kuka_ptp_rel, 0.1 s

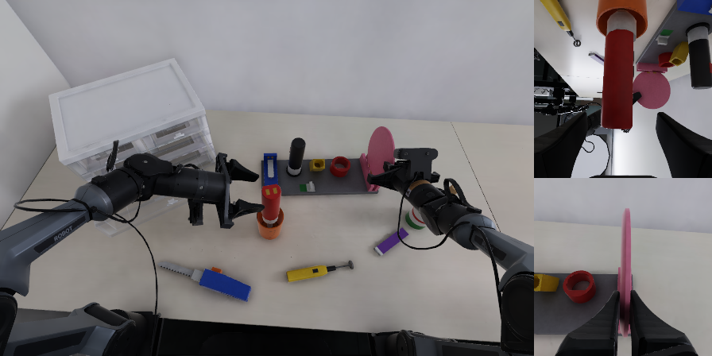R joints -14 90 -38 -34 -19 27, 411 -302 150, 85 8 -52, 9 -100 0, 8. L joints -21 83 -48 -74 51 -74, 267 39 224, 19 -85 -50, 97 22 -1, 68. Camera 3 -2 709, 53 3 -85, 7 -100 1

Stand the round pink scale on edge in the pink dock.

R: PTP_REL {A1 -0.08, A2 0.24, A3 0.08, A4 0.22, A5 -0.27, A6 -0.34}
R: GRIP(0.0)
L: GRIP(68.7)
